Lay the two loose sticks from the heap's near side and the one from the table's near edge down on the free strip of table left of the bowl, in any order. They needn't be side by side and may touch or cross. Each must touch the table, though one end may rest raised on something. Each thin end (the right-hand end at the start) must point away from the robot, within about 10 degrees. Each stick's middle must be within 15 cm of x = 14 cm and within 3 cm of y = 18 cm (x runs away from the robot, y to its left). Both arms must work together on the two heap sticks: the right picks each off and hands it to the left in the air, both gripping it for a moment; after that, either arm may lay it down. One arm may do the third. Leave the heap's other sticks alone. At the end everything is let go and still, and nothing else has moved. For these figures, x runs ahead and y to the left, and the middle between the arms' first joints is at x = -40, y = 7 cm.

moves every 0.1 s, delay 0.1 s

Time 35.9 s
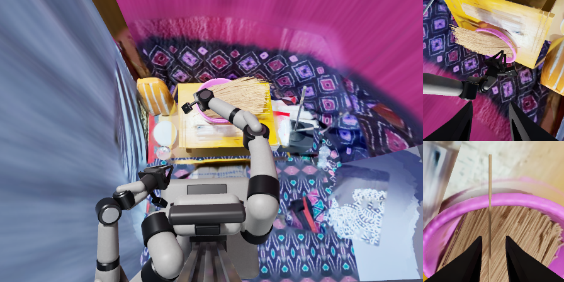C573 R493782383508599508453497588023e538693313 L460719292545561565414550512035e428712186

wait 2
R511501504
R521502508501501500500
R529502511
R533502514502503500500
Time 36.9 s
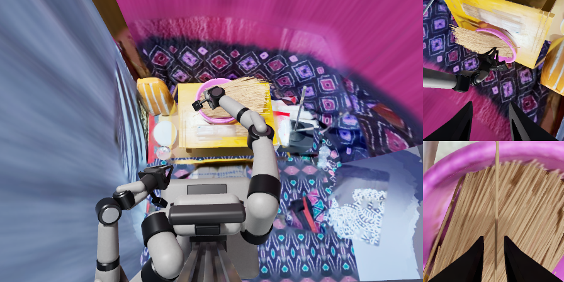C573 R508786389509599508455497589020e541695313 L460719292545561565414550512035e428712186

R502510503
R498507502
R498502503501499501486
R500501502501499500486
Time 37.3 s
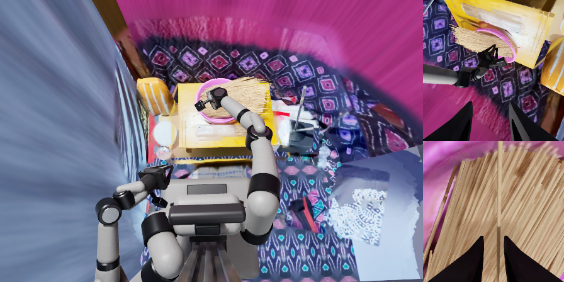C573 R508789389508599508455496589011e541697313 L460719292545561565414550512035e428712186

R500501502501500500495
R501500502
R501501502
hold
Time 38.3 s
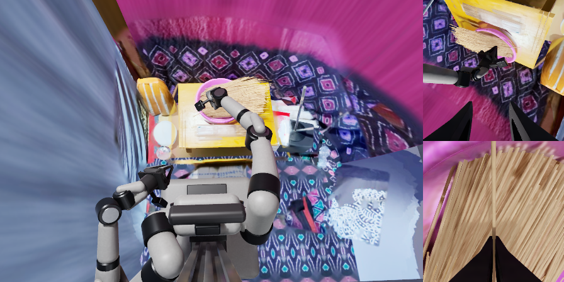C573 R508789390508599509455496589002e541697313 L460719292545561565414550512035e428712186

R499488500
R500491502
R500496499
R500497499
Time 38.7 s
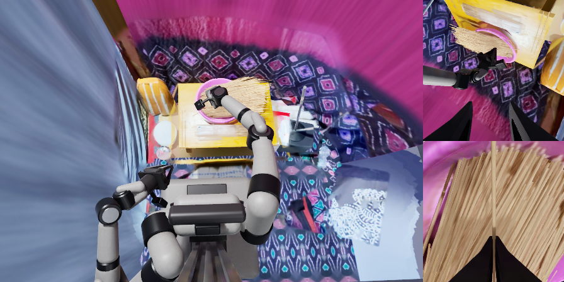C573 R508786390508599510454495589002e542695313 L460719292545561565414550512035e428712186

R500497498
R499497498
R500497499
R500498500
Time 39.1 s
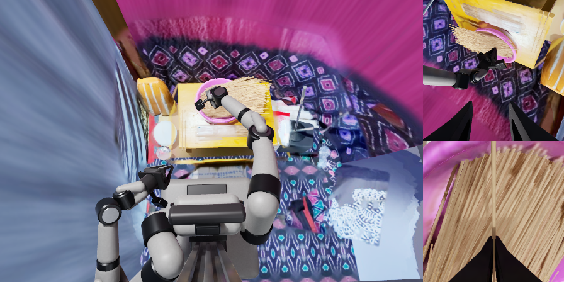C573 R508786390508599509455495589002e542695313 L460719292545561565414550512035e428712186

hold
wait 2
R499490500
R500480500
R497466497500498500500
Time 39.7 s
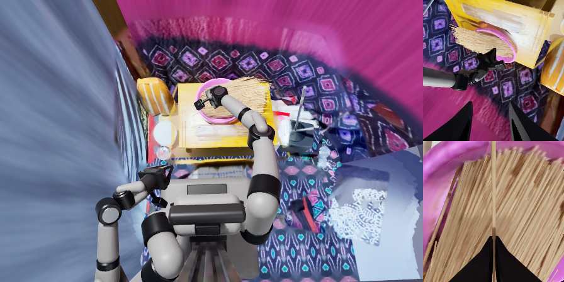C573 R507782389507599509454496589002e544692312 L460719292545561565414550512035e428712186

R495458492501496500500
R486456479501490502500
R481458468501486504500
R477463461502482504500
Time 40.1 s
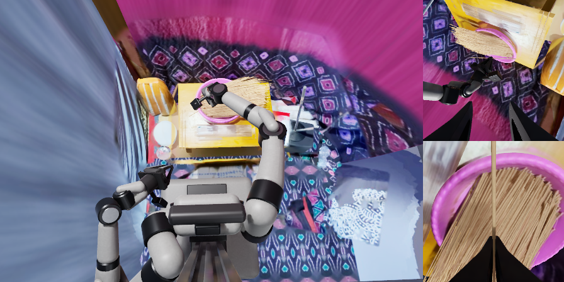C573 R501766379503600508443495582002e551681310 L460719292545561565414550512035e428712186

R476466462503481505500
R474468462502479506500
R474468462502478506500
R474469461502478507500
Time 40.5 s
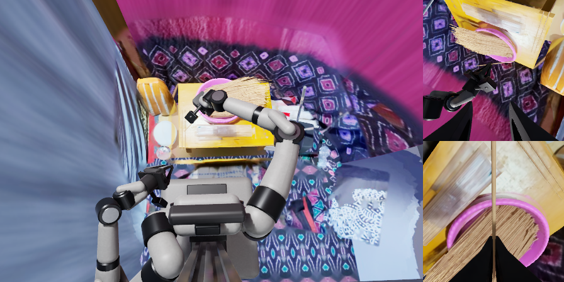C573 R491753362494599509422489562002e560670304 L460719292545561565414550512035e428712186

R472468461502477507500e515486487
R472468461502478507500e512488488
R472468461503479506500
R472468460502480505500
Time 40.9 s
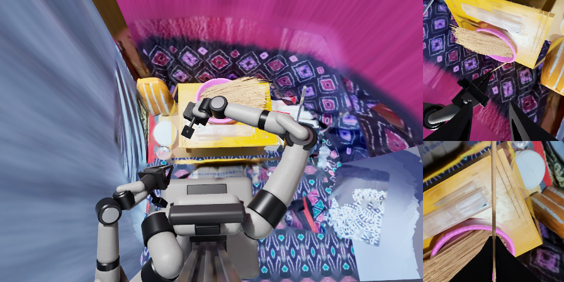C573 R480742344483598506408482535002e564664299 L460719292545561565414550512035e428712186

R468465459502481506500
R469464460502486505500
R471465461501490504500
R475468469501496502500
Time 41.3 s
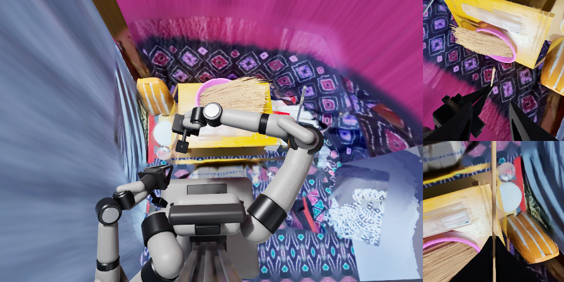C573 R468728326475597502404475514002e564658296 L460719292545561565414550512035e428712186

R480473475
R485482482
R488486486
R494494494
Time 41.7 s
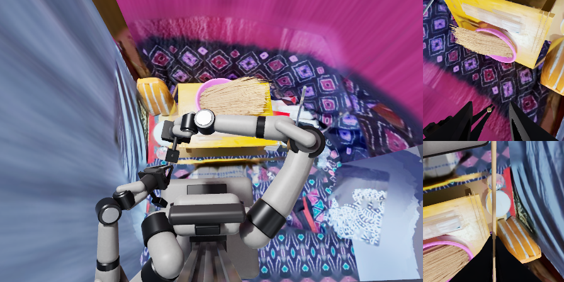C573 R463719318475597503404475515002e562653294 L460719292545561565414550512035e428712186

R497497498e500503502
hold
hold
hold
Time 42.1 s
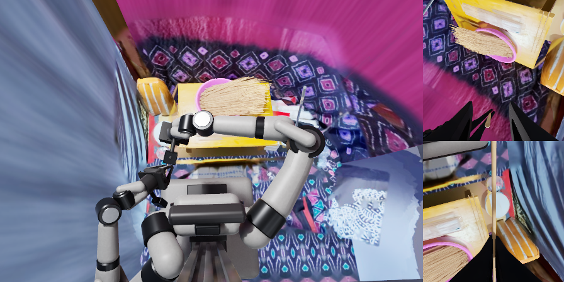C573 R462718317475597503404475514002e562653294 L460719292545561565414550512035e428712186

hold
R499501501
R498501501
R498501500 L500500500500500500464
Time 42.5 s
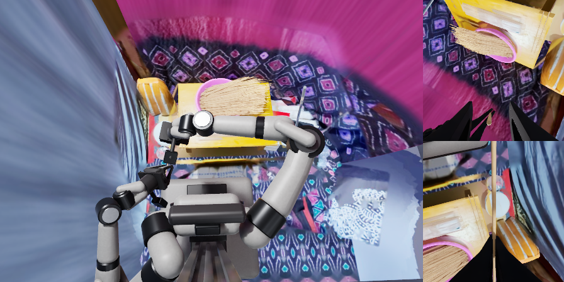C573 R462719318475597503404475514002e562653295 L460719292545561565414550512035e428712186

L500500500500500500464
L500500500500500500479
hold
hold
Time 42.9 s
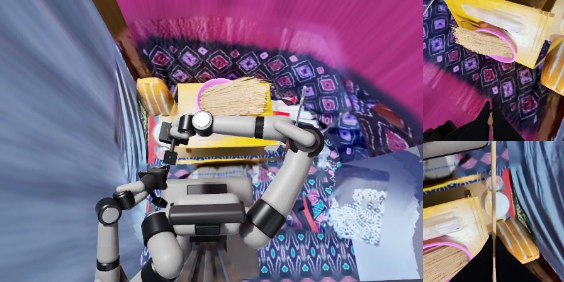C573 R462719317475597503404475514002e562653295 L460719292545561565414550512002e428712186

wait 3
R499500500500500500512
R500500500500500500512
R500499500500499500508
hold
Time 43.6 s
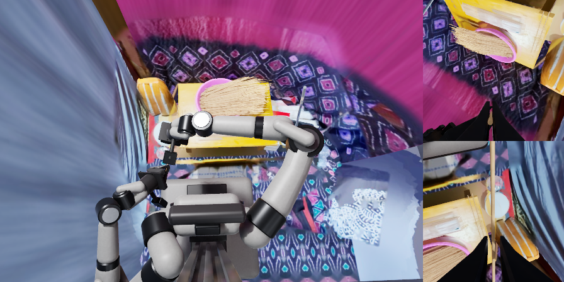C573 R462719317475597503404475514012e562653295 L460719292545561565414550512002e428712186

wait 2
R500501500
R500502500
R500502500500500500493
R499501500500500500493
hold
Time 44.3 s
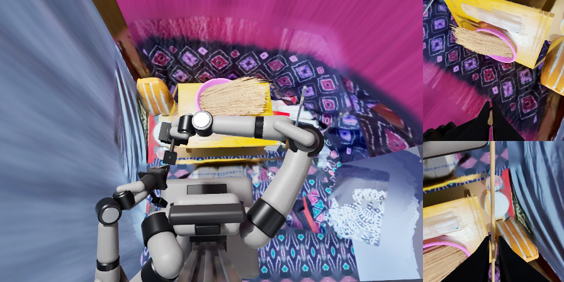C573 R462719318475597504404475513002e562653295 L460719292545561565414550512002e428712186

hold
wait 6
L500500500500500500534
L500500499500500500534
L500500500500500500525
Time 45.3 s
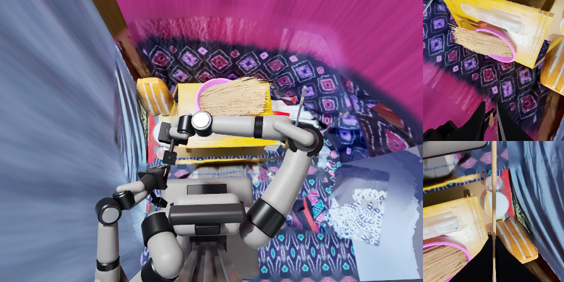C573 R461719317475597503404475513002e561653295 L460719292545562565414550512030e428712186

L501500500500500500506
hold
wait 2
R507509509
R513517518
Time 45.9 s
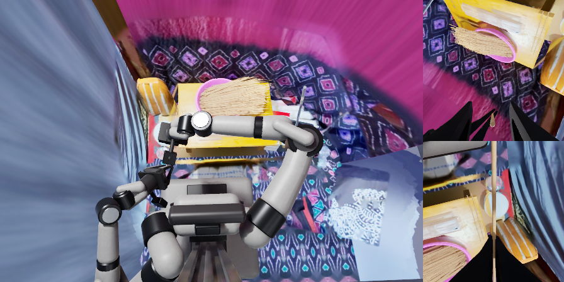C573 R462720318475597504404475512002e562655296 L460719292545562565414550512035e428712186

R519532530499500499500
R521540538499499498500
R515549539499498496500
R507552535499496495500
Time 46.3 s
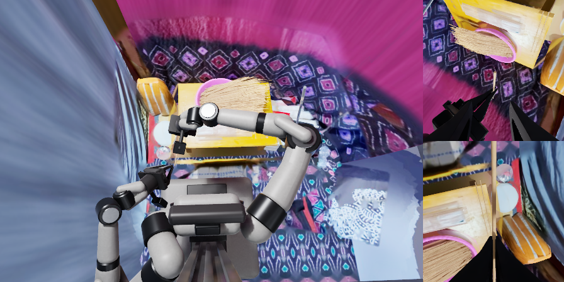C573 R470735334479598504403479512002e561663300 L461719292545562565414550512035e428712186

R500554532498494494500
R498556531498494493500
R497557531498494492500
R497557529498493492500
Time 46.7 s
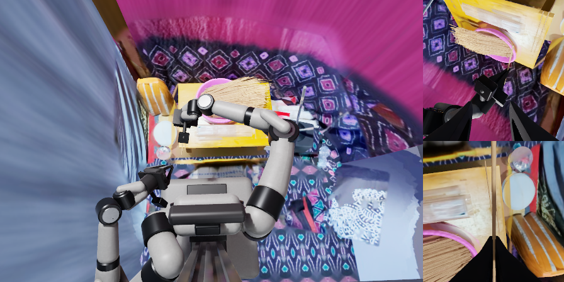C573 R471757349489599502401489505002e551677309 L460719292545562565414550512035e428712186

R497555528498494493500
R495553527498495493500
R494551520499496495500
R493550512499496497500e461536502
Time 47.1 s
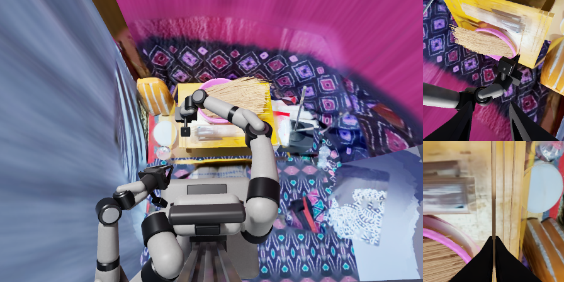C573 R472778362500600502400500499002e535692313 L460719292545562565414550512035e428712186

R492544506498497500500
R493539503
R493531500
R492526498
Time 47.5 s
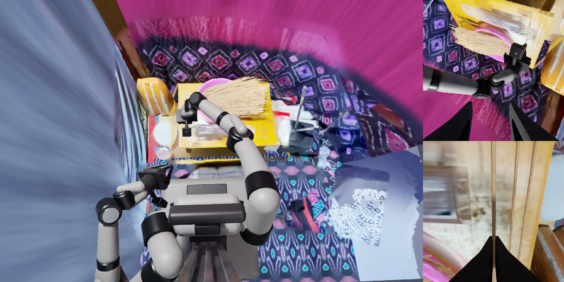C573 R471794366501600501400501497002e523701313 L460719292545562565414550512035e428712186

R493518497
R494514495 Le500495498
R496507496 Le500495498
R498503496
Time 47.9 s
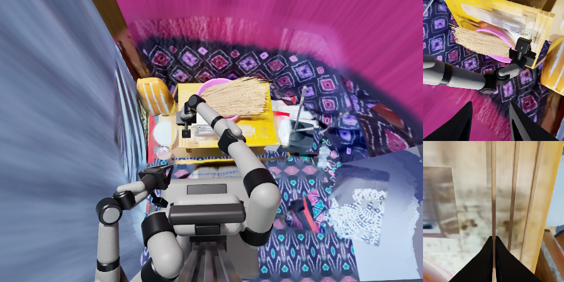C573 R470799366501600501400501496002e518705312 L461719292545561565415551511035e428711186

R498501498
hold
hold
hold
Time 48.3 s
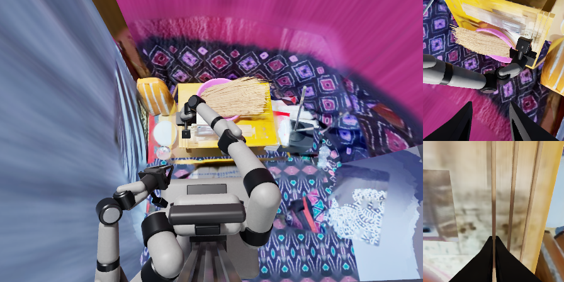C573 R469799366500600501400500496002e518705312 L461719292545561565414550512035e428711185

hold
R499500499500500500508
R500500499500500500508
R500499501500501500505
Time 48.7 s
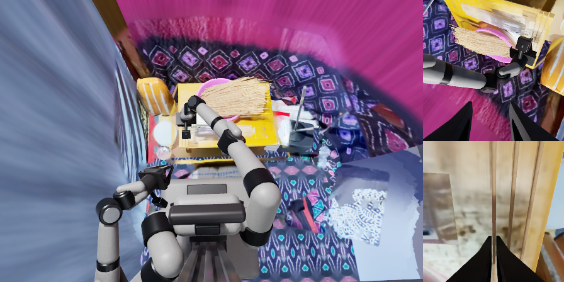C573 R469800365500600500400500496008e518705312 L461719292545561565414550512035e428711185

R500498502
hold
hold
R501487500
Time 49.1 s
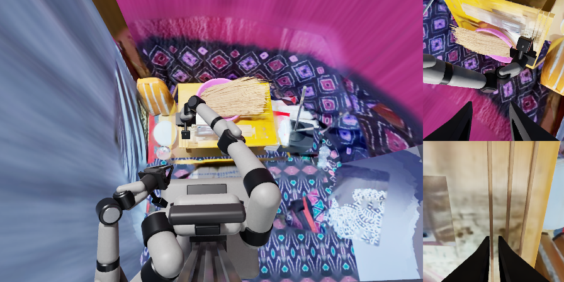C573 R469800365500600500400500496008e518703312 L461719292545561565414550512035e428711185

R501474500
R501456504501501501508
R503448503502501500508
R507453499502501499514
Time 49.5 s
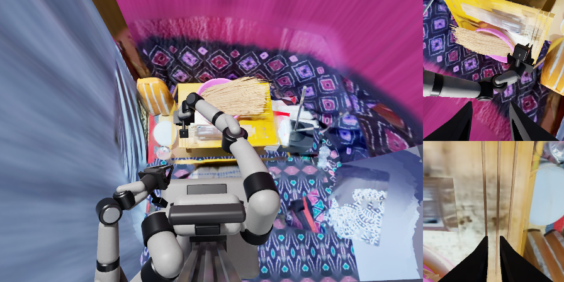C573 R467786362499600499400499495015e522695312 L461719292545561565414550512035e428711185

R507460498501501499511e526476501
R507472498500501498511
R504480498500501499506
R501489498
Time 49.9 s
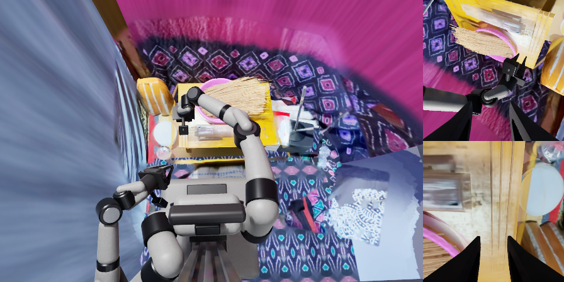C573 R468773361500600500400500496028e530687313 L461719292545561565414550512035e428711185

R502496500
R503500500
R502501499
R502501499
R502501499
hold
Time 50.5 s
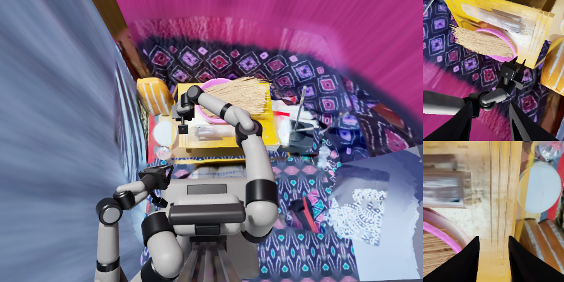C573 R469772361500600500400500496028e530686313 L461719292545561565414550512035e428711185

hold
hold
hold
hold
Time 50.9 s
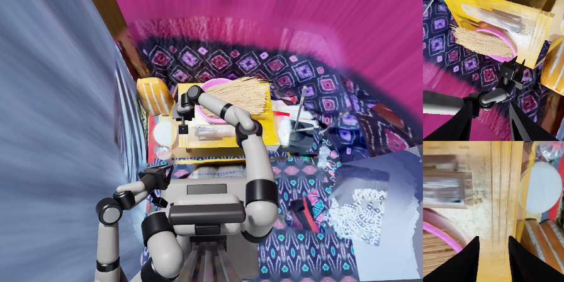C573 R469772361500600500400500496028e531686313 L461719292545561565414550512035e428711185

hold
hold
hold
hold
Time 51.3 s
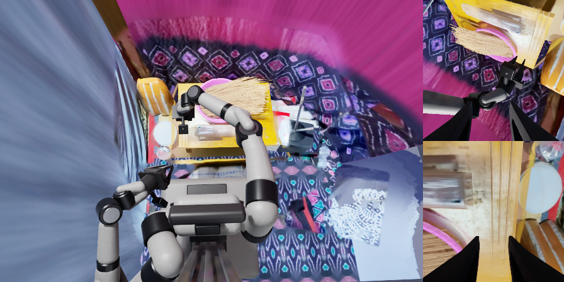C573 R469772361500600500400500496028e531686313 L461719292545561565414550512035e428711185

hold
hold
hold
hold
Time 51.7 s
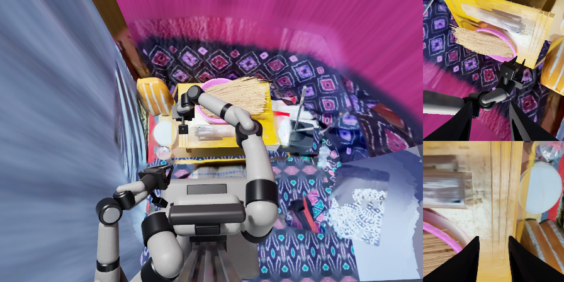C573 R469772361500600500400500496028e531686313 L461719292545561565414550512035e428711185

done
